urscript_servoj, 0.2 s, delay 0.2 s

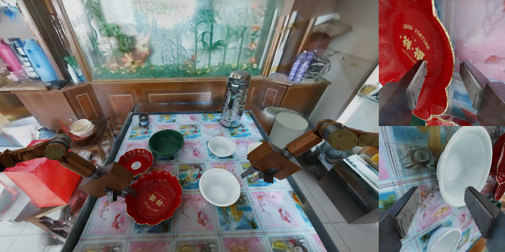R joints 29 31 10 -111 -86 -57 63, 717 -220 103, -1 57 -82, 0 82 57, 41. L joints -20 36 -15 -99 89 -58 -56, 684 220 42, -1 -53 -85, -1 85 -53, 32. Base. Camera 399 1 597, 78 0 -62, 0 -100 0
servoj([0.5038, 0.5363, 0.1814, -1.9312, -1.4962, -0.9960, 1.1081]) # right
rq_move(129) # right
servoj([-0.3422, 0.6247, -0.2676, -1.7267, 1.5556, -1.0158, -0.9715]) # left
rq_move(159) # left
set_base([0.000, 0.000, 0.0000])

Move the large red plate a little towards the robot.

rq_move(131) # right
servoj([-0.3398, 0.6271, -0.2637, -1.7249, 1.5619, -1.0102, -0.9742]) # left
rq_move(255) # left
set_base([0.000, 0.000, 0.0006])
